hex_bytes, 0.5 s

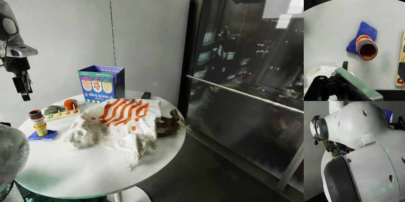R -522 281 584, 0 100 -1, -51 0 86, 81. Camera 497, 1 44 90, 100 -2 0

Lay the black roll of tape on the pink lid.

done
